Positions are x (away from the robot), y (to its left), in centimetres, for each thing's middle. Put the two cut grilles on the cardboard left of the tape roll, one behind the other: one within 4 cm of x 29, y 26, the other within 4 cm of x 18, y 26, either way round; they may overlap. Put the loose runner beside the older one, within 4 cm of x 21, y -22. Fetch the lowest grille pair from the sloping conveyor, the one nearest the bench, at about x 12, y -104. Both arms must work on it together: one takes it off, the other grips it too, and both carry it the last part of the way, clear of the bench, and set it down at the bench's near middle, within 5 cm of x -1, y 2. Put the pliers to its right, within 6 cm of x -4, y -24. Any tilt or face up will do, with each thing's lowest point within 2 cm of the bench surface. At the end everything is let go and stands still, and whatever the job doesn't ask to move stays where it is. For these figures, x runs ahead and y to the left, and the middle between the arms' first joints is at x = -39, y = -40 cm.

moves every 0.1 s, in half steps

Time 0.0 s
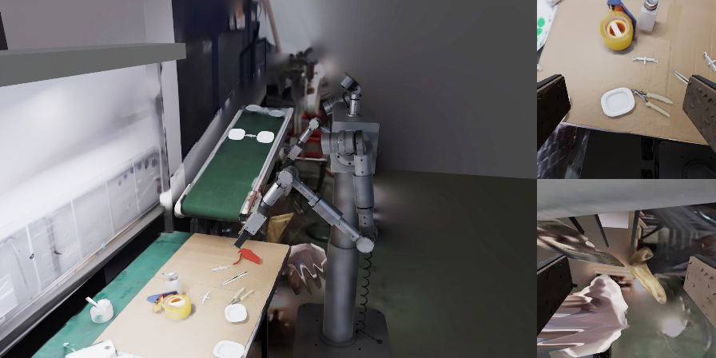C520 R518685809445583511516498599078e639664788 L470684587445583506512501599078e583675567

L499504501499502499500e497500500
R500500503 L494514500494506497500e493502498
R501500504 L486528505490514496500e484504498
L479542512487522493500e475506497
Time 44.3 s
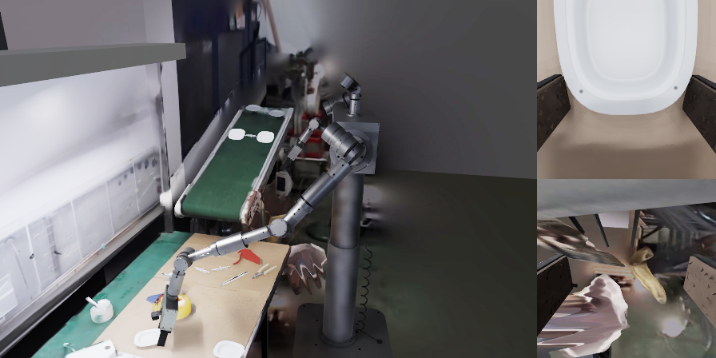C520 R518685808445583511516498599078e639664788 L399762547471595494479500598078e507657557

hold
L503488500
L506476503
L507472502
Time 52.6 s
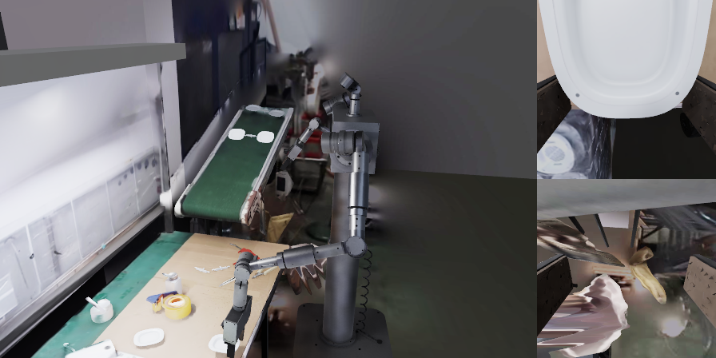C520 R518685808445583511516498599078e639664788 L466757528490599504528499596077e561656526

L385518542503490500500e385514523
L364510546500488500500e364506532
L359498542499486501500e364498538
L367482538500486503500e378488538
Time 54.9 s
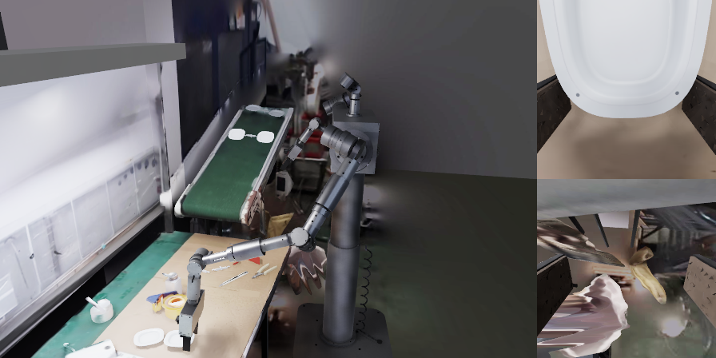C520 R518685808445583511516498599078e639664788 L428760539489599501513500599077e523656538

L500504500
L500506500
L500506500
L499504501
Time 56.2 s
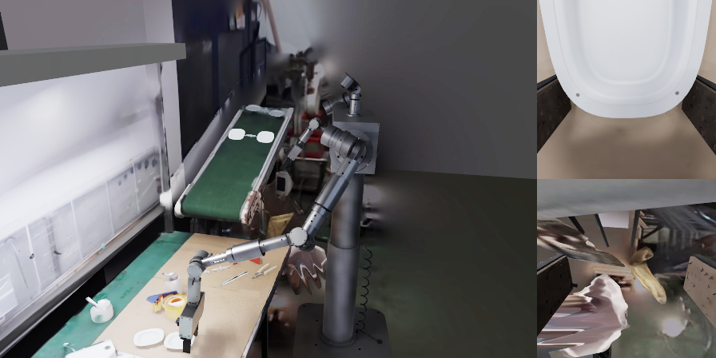C520 R518685808445583511516498599078e640663787 L428762539489599501513500599077e522656539

R503490500501500507460 L500500500500500500514
R507482499501500513460
R510486499501500510464
R508488500501500507480
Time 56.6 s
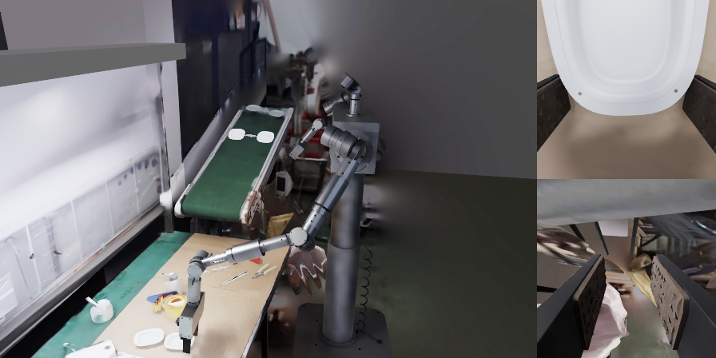C520 R519682809439579512516498599028e647658783 L428762539489599501513500599078e522656539

R506486500501500510493 L500498500
R508488500501502510500
R508492500500502506500
R508486500501500510500 L507490499
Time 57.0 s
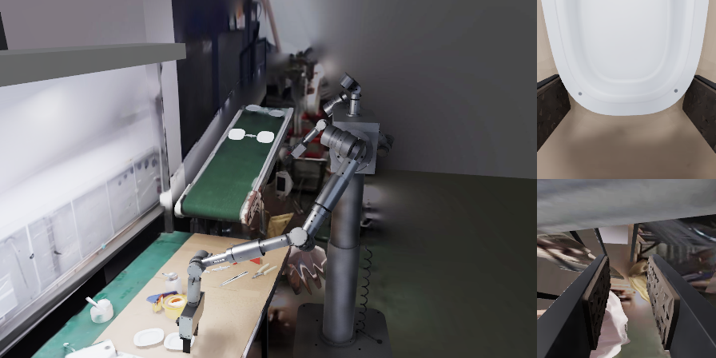C520 R520679809434574513517498599024e654649777 L427762540488599502513500599078e523656539

R510480499503500514500 L511478497
R514480497501500516500 L514476497
R514478500501500516500 L514476495
R511488500501502510500 L510484496
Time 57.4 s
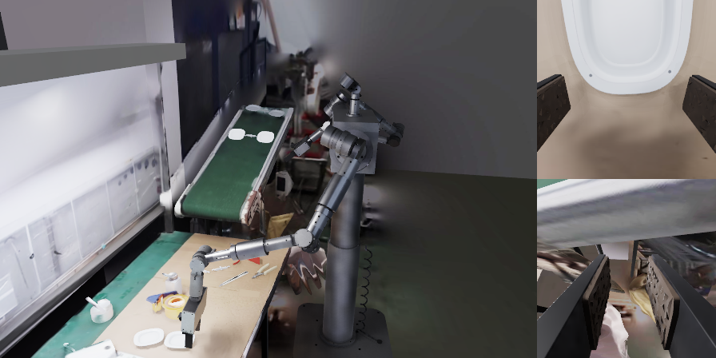C520 R522674808425565514517499599024e665635771 L430757540488599502514500599078e526656536

R507498502 L506494497
hold
hold
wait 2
L497494514503506500500e499500501
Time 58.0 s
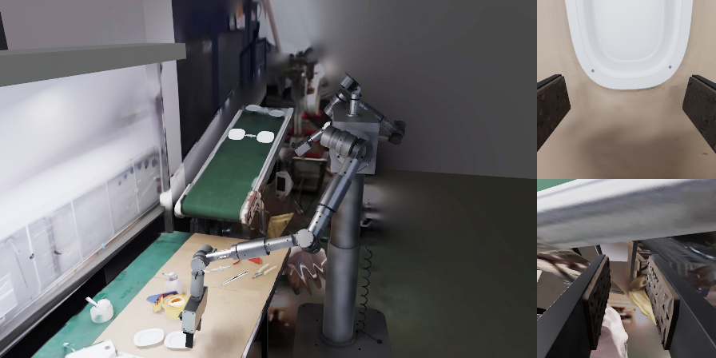C520 R522673808425564514517498599024e666632770 L430757540488599502515500599078e527656535

L489476555506518500500e491500506
L485450604508536500500e484500513
L484424650513554499500e476500518
L498402681514566497500e467500524
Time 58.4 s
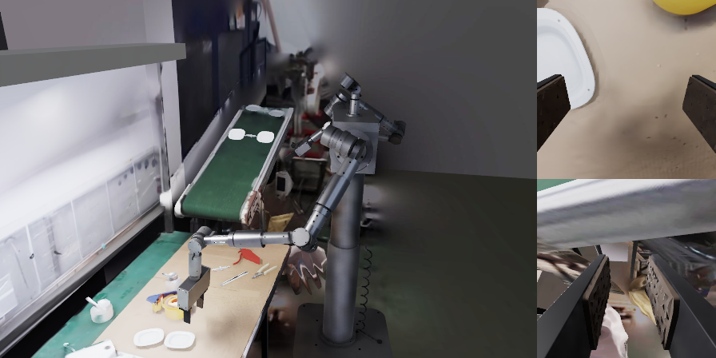C520 R522673808425564514517498599024e666632770 L428744564491599512545493589078e523656538

L516380700514580500500e466500528
L538362706516592504500e464498529
L564352695514598506500e461496532
L587350672511602509500e460496533
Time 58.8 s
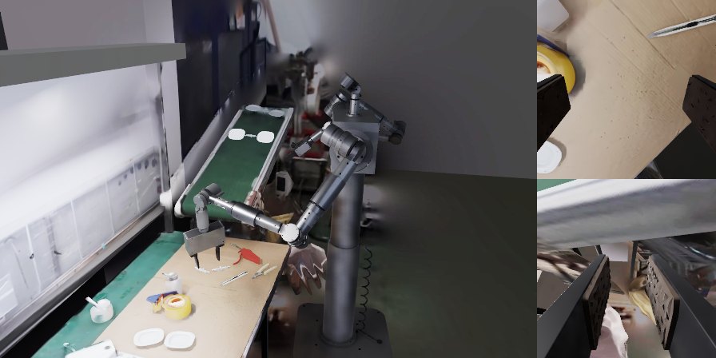C520 R522673808425564514517498599024e666632770 L439714607503597525592488537078e515655544

L604354644508604511500e461494535
L613368610506602511500e463492533
L612386578501594513500e464492532
L601404549498582513500e471492528
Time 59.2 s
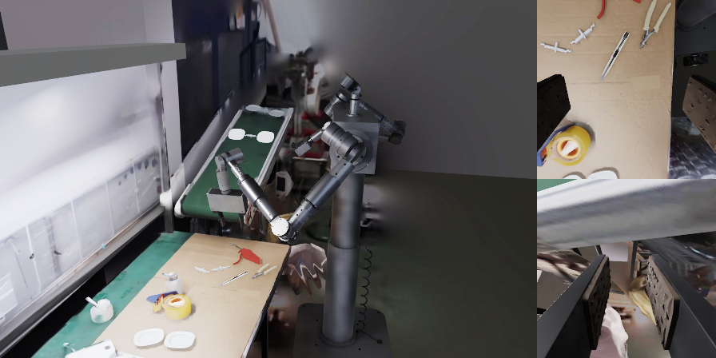C520 R522673808425564514517498599024e666632770 L463687628512597521593496465078e508654551

L583424528500570511500e476492524
L561448513498552510500e483494517
L534472506499530504500e490496510
L511490503499510501500e496498504
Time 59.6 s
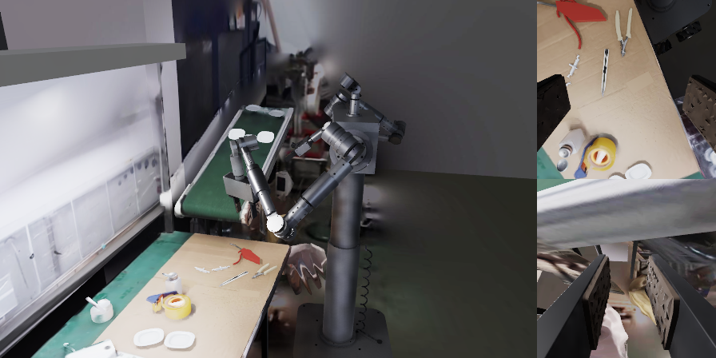C520 R522673808425564514517498599024e666632770 L475678631514598516577500436078e505653554

hold
hold
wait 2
R500500506506496497500e500504511
R505500523520488495500e504500533
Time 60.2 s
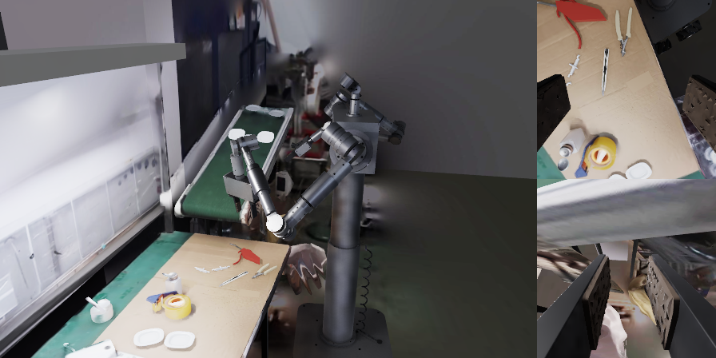C520 R522674809425565514514495599024e666632773 L475678631513598516577500436078e505653554

R509498544540476489500e512488555
R513494562557466484500e515484581
R509484578571458481500e514472601
R502472588582450478500e510464619
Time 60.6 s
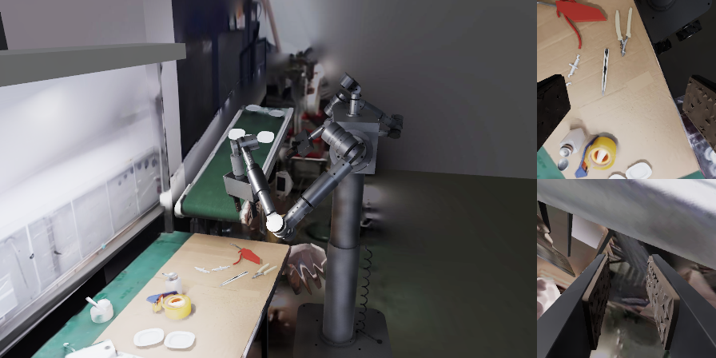C520 R524671823428565524484450585024e669627790 L475678631513598516577500436078e505653554

R490456590591446476500e501458627
R476440587595444477500e491450631
R462426576594444479500e483444628
R455420560591446478500e473442621
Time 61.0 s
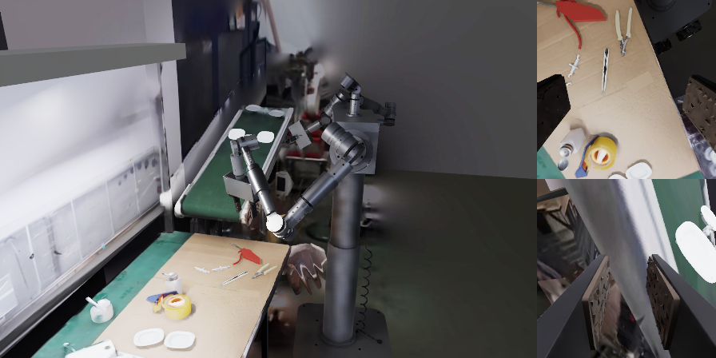C520 R519658841425555537448417520024e667617816 L475678631513598516577500436078e505653554

R449418545587450480500e466442608
R446422528577456484500e463446594
R450430515564462488500e467450575
R463448505545472492500e474464551
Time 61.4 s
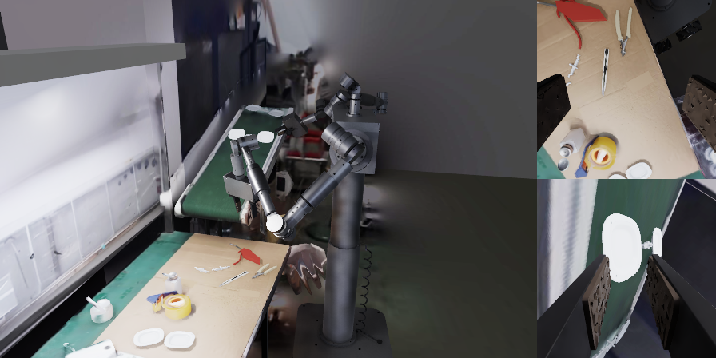C520 R509643847419543539443429459024e660606835 L475678631513598516577500436078e505653554

R477470500527484496500e483478531
R492490500510496499500e491494514
hold
hold
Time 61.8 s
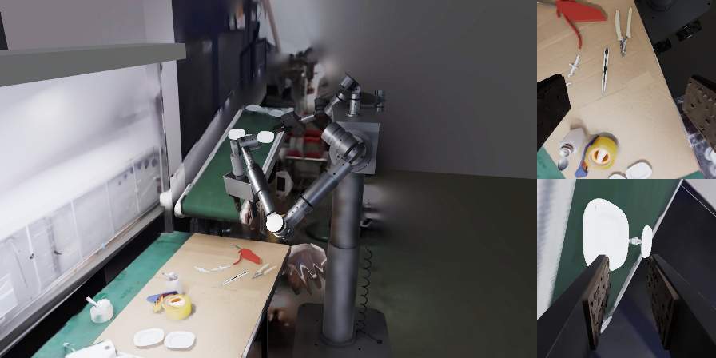C520 R507640847417541539444434451024e658604838 L475678631513598516577500436078e505653554

hold
hold
R501506504
R503512509501500501500
R504514510
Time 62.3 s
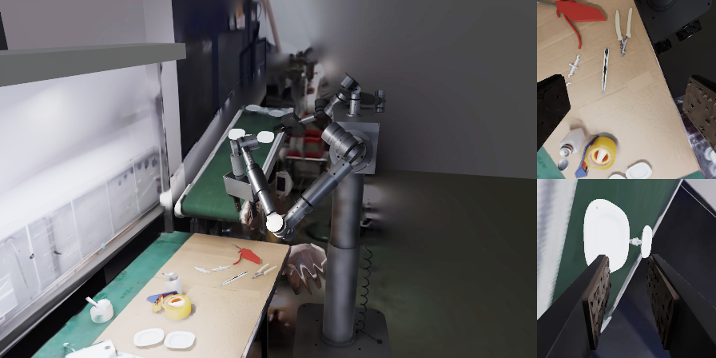C520 R507641848417539539445433450024e659605837 L475678631513598516577500436078e505653554

R504514510503500503500
R503512509e509518483
R503510509
R503510509
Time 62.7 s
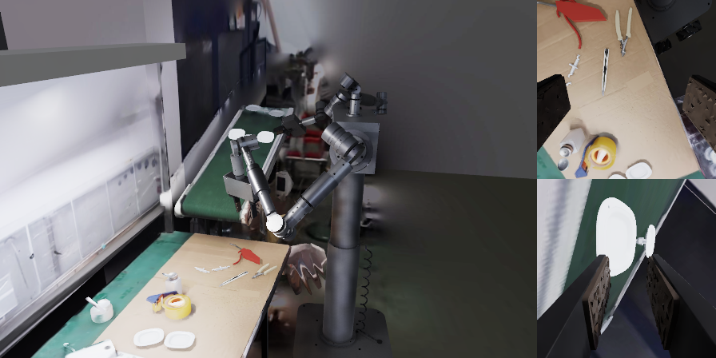C520 R507644850416538540446433449024e661607834 L475678631513598516577500436078e505653554

R503510506501502501500
R503508506
R500506506
R501506504
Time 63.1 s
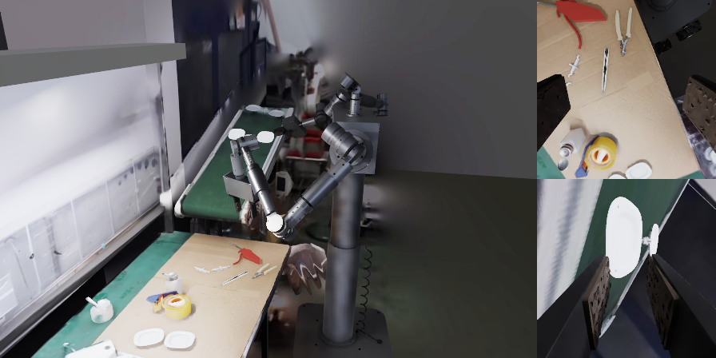C520 R508645851417537541445433449024e662609832 L475678631513598516577500436078e505653554

R501504504501500501500
R501504504
R500504503
R499504501
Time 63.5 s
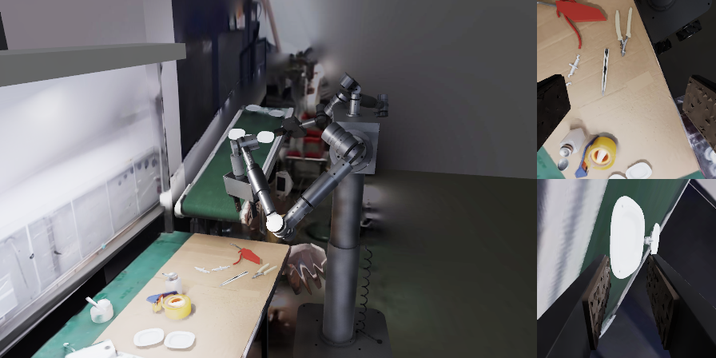C520 R508646852416536541446433449024e662610831 L475678631513598516577500436078e505653554

R499502501
R497502503
R497504503
R497504503
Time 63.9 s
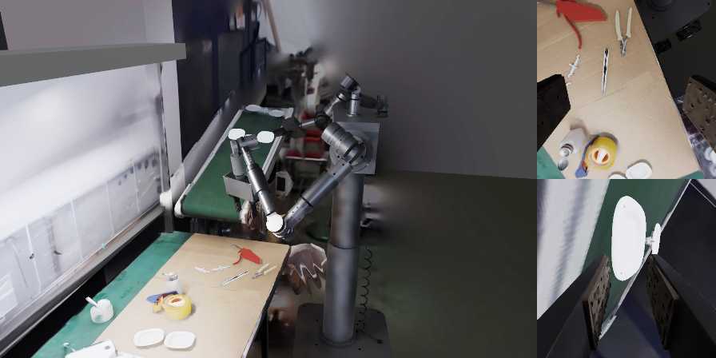C520 R507647852416536541446433449024e662611831 L475678631513598516577500436078e505653554

R497502503
R497502503
R497502503
R497502503
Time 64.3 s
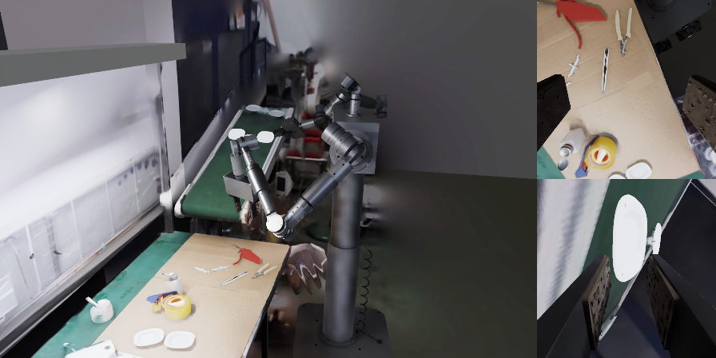C520 R507647853416536541446433449024e661611832 L475678631513598516577500436078e505653554

R497504503
R497502503
hold
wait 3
R499506504503500500500
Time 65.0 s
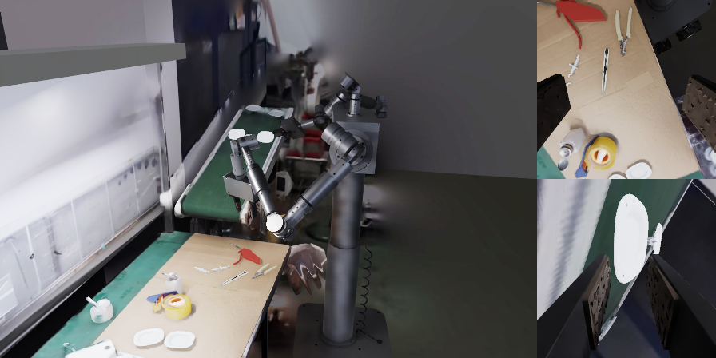C520 R506648853416536541446433449024e661612833 L475678631513598516577500436078e505653554

R496510507
R496506504
R494504503
R493504504
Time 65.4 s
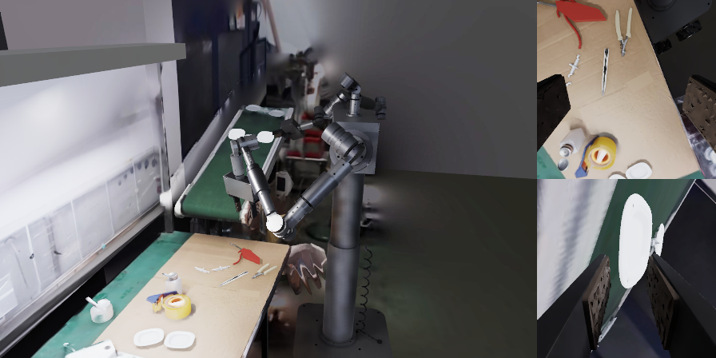C520 R505649854416536541446434448024e660614833 L475678631513598516577500436078e505653554

R490504504
R490504504
R491502503
R493502504
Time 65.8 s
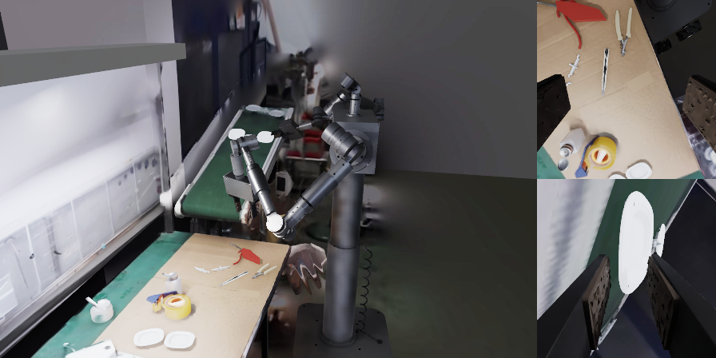C520 R503650855416536541446434448024e658616835 L475678631513598516577500436078e505653554

R494502503
R494502503
R494502503
R496502501
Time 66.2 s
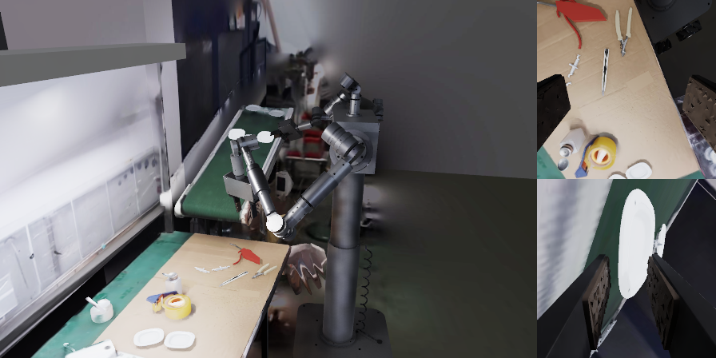C520 R502651856416536541446434448024e657617836 L475678631513598516577500436078e505653554

R496502501
R496502501
R496500501
R496500501
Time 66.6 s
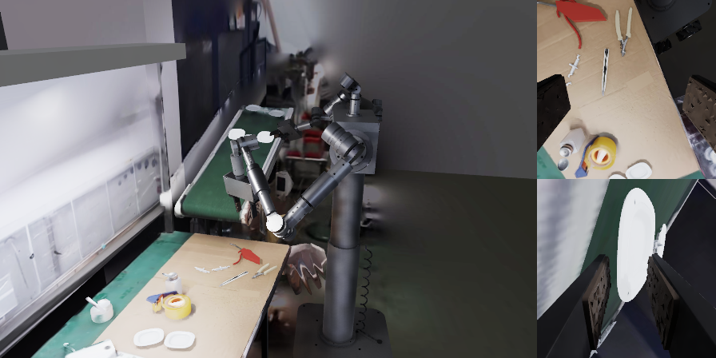C520 R501651856416536541446434448024e656618837 L475678631513598516577500436078e505653554

R497502503
R497502503
R496502501
R496502501
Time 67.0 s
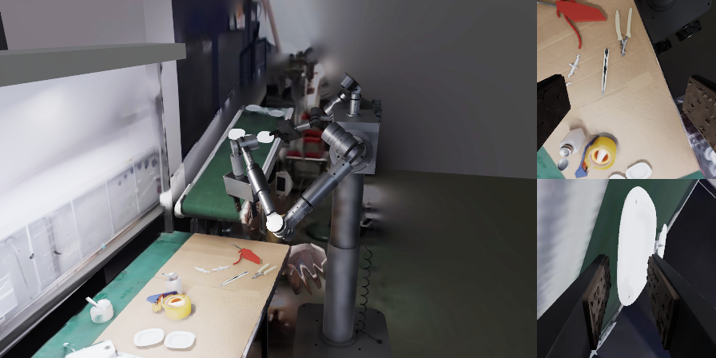C520 R501651857416536541446434448024e655618837 L475678631513598516577500436078e505653554

R496502501
R496502501
hold
hold
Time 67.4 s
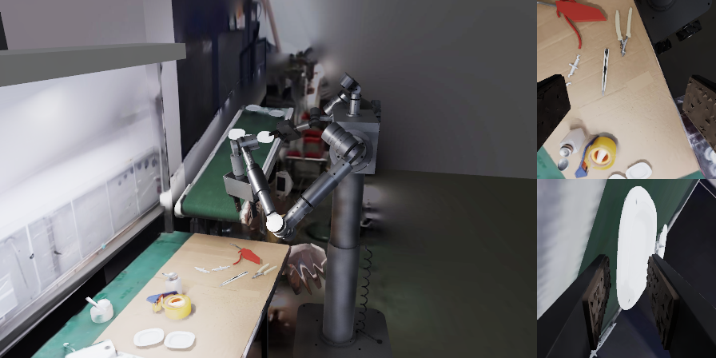C520 R500652857416536541446433448024e654619838 L475678631513598516577500436078e505653554

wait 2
R501502501501500499495
R501504501501500499495
R501504501500500500490
R501504501500500500490
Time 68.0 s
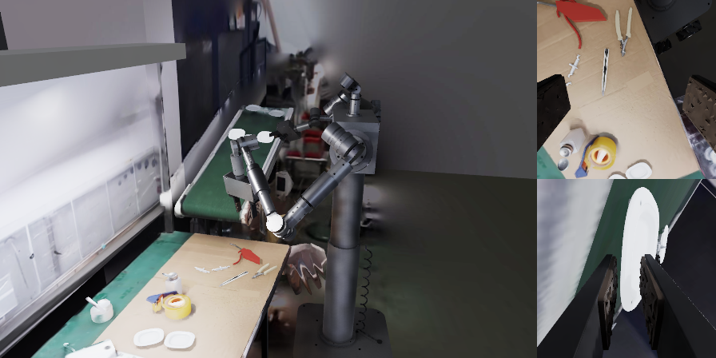C520 R500652857416536541446434448014e654619838 L475678631513598516577500436078e505653554

R501506499500500500493
R501506499500500500494
R501504501500500500495
R501506501500500500495
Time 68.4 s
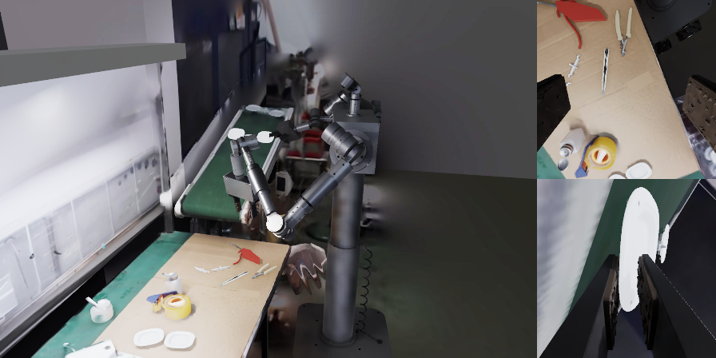C520 R500652857416535541447434447011e654619837 L475678631513598516577500436078e505653554

R500494497500500500495
R497482491501500499505
R494478489
R494478491
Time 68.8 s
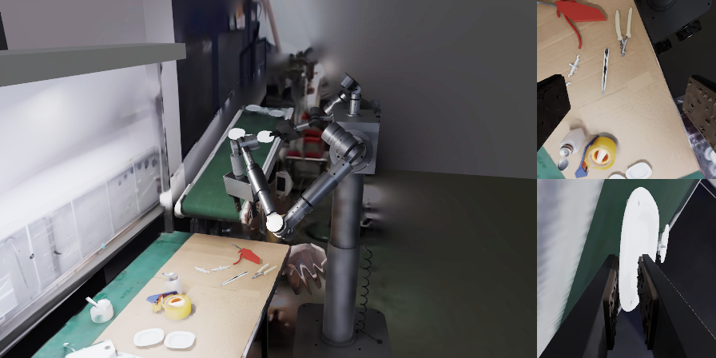C520 R500651856417537542445435448012e654619838 L475678631513598516577500436078e505653554

R493480487
R490482481
R489480480
R487480481
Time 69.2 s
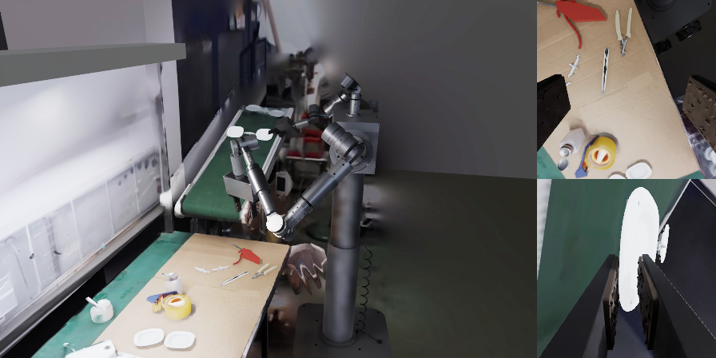C520 R498646852417537542445435448012e650620842 L475678631513598516577500436078e505653554

R487482481
R489482483
R492484486
R490484484
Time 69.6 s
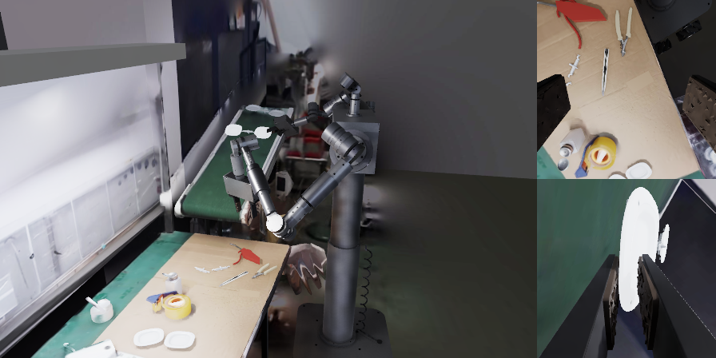C520 R496643849417537542445435448012e646622845 L475678631513598516577500436078e505653554

R489484483
R487482481
R487482481
R489480483
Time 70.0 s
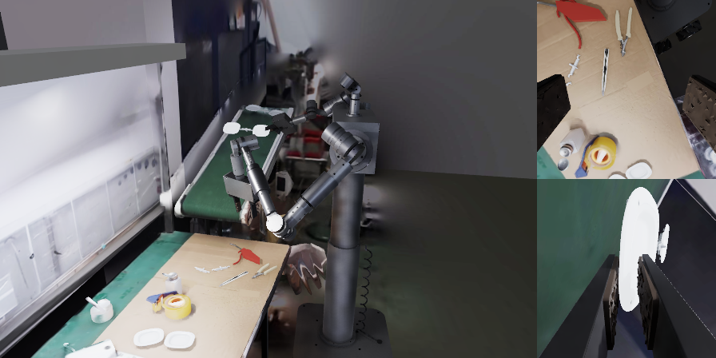C520 R493639845417537542445435448012e639625849 L475678631513598516577500436078e505653554

R490480481
R490486484
R490486484
R489482483
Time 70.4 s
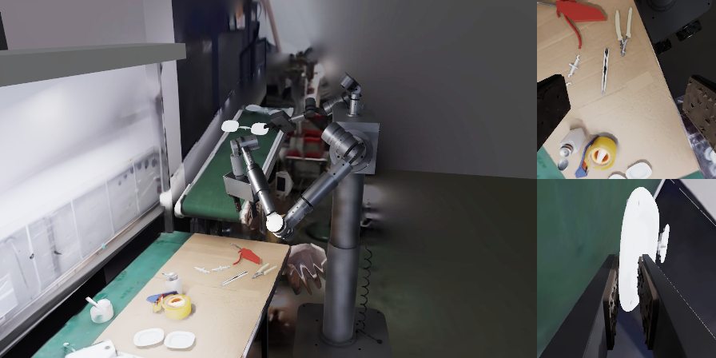C520 R491635842417536542445435448012e632627853 L475678631513598516577500436078e505653554

R487480481
R489480480
R489480480
R487480481
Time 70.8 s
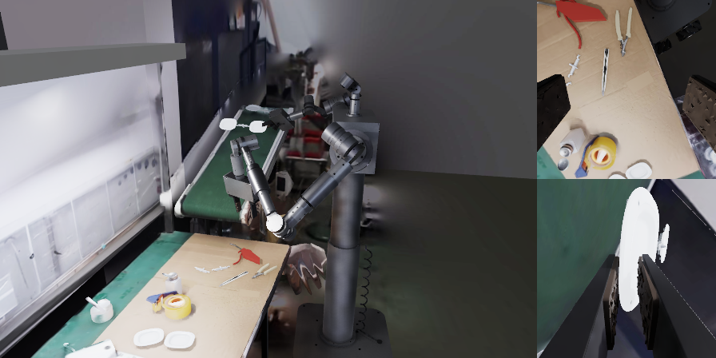C520 R489631838417536542445435448012e623630857 L475678631513598516577500436078e505653554

R490486487
R496494493
hold
hold
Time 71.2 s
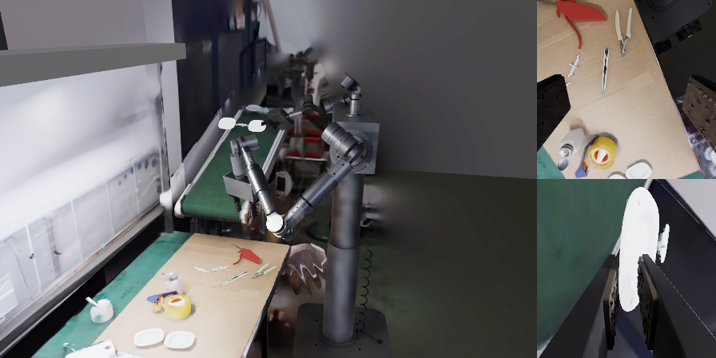C520 R488630836417536541445435448012e619631859 L475678631513598516577500436078e505653554

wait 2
R497504497497500500500e497504500
R489516486493498498500e492512497
R476532470487492498500e485524493
R464546451482488501500e480534488
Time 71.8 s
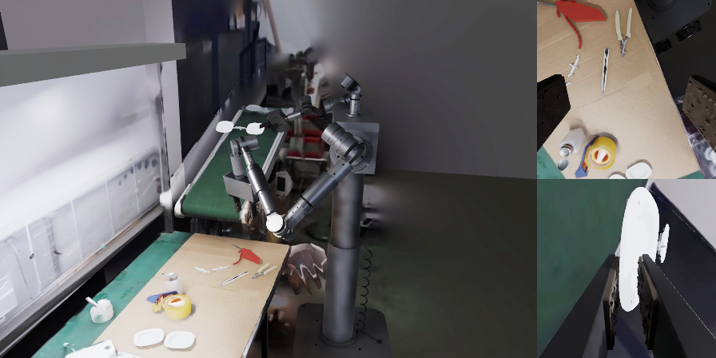C520 R484635831415539535447431450012e616634858 L475678631513598516577500436078e505653554

R457562433476486498500e469544485
R450576409473482495500e458552483
R445580386469478497500e449556480
R444586359466474497500e444558474
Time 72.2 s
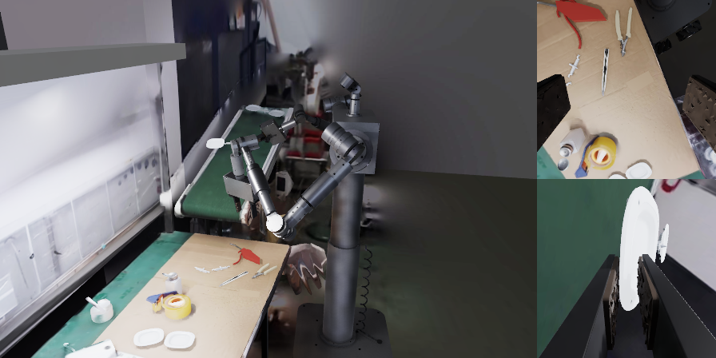C520 R473651810413547513452423458012e607645854 L475678631513598516577500436078e505653554

R447584340468470495500e434560469
R454582316468466495500e424558465
R466580293468464493500e416554462
R480574279470462493500e409550458
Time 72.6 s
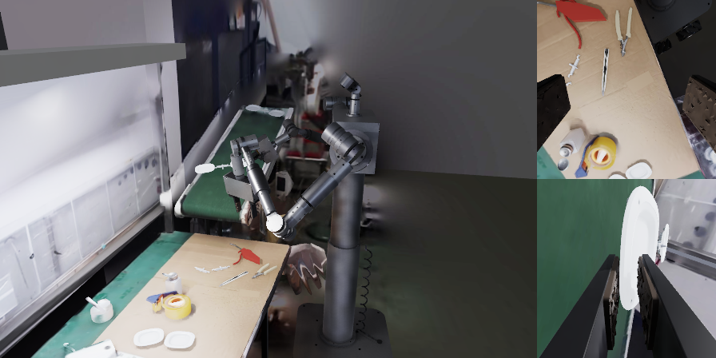C520 R465669769416550479458416467011e591656846 L475678631513598516577500436078e505653554

R499572272473462493500e409542455
R517566268477460494500e404536454
R534560274482458496500e406526452
R551558291486458494500e407518451
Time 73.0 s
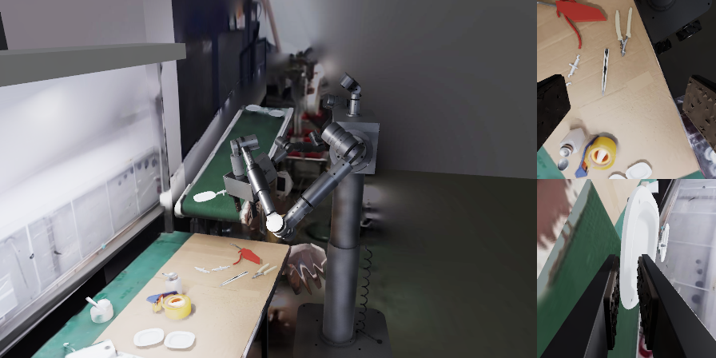C520 R470684721429548448463412469011e572663837 L475678631513598516577500436078e505653554

R565560311490462493500e411512452
R570556331493464496500e414506452
R572554357497466497500e426500455
R571552383500470497500e435498460
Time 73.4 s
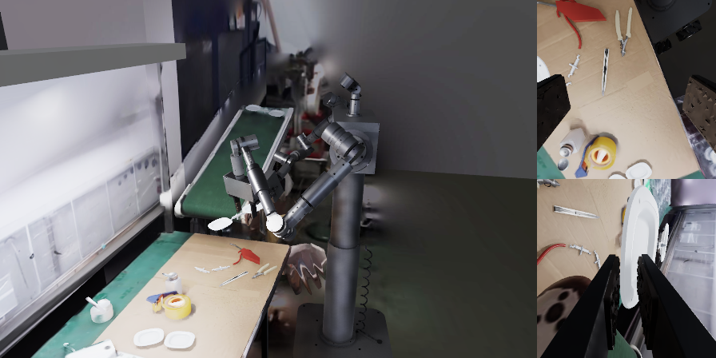C520 R485696687447548430469412464011e555664827 L475678631513598516577500436078e505653554

R562544409500474500500e444494465
R549538433501480501500e454492473
R536528454503486500500e468494478
R520514475501492499500e482498487
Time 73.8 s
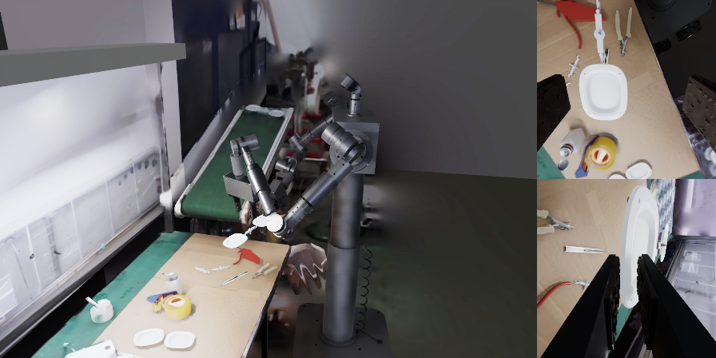C520 R495703674457549424473413459011e546663822 L475678631513598516577500436078e505653554

R509506492e494498497
hold
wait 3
L498514507e508510506
L495554530501498499500e525534526
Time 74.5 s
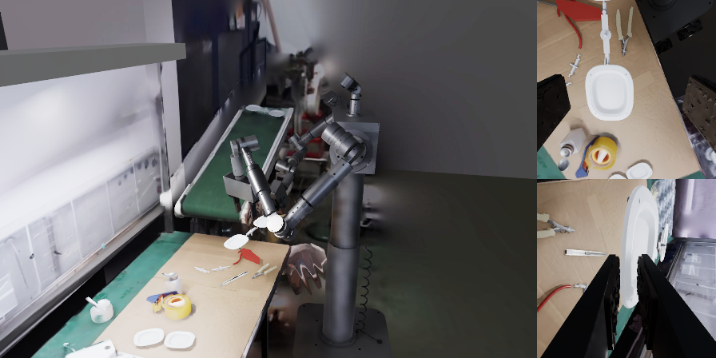C520 R495704674458549424473413459011e546663821 L474680632513598516577500436078e506655556

L498594552503496497500e545556549
L506612561e557564559
L515604558500498500500e557556559
L516568540e539536540
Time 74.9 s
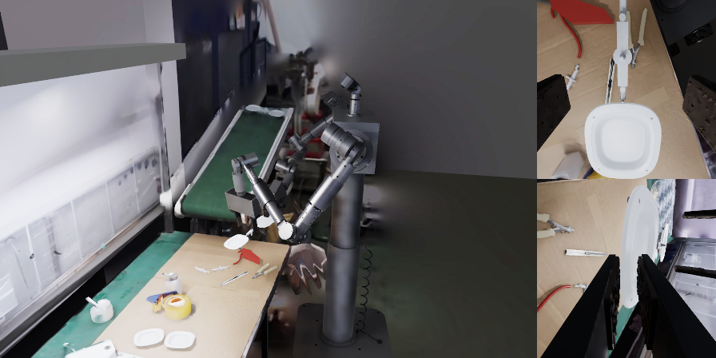C520 R495704674458549424473413459011e546663821 L476701644513598516578500438078e516665566

L510526516e515514516
L503506503
hold
hold
hold
